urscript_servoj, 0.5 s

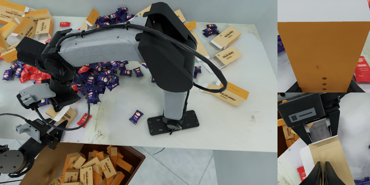R joints 65 101 78 -46 -29 -51, 91 -3 130, -31 49 -82, 84 54 0, 6. L joints -100 114 29 60 -58 -21, 78 26 45, 75 -62 -23, -64 -77 -2, 40. Camera -122 -235 599, 43 -8 -90, -18 -98 0
servoj([1.1413, 1.7621, 1.3692, -0.8099, -0.5023, -0.8969]) # right
rq_move(239) # right
servoj([-1.7486, 1.9953, 0.4977, 1.0472, -1.0059, -0.3696]) # left
rq_move(151) # left

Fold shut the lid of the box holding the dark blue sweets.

servoj([1.1487, 1.7459, 1.3530, -0.8051, -0.4767, -0.8874]) # right
rq_move(241) # right
servoj([-1.7482, 1.9946, 0.4985, 1.0423, -1.0053, -0.3729]) # left
rq_move(156) # left
